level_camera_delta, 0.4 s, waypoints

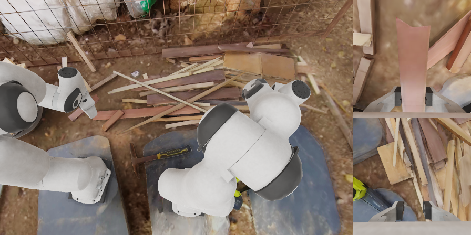R 417 918 244, 1 100 0, 29 0 96, 31. L -478 1007 286, -17 95 -25, 70 -6 -71, 33. Camera 1098, 0 97 23, 100 0 0

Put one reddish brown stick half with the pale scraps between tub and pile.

R500500500500500500501 L492520557509530497467
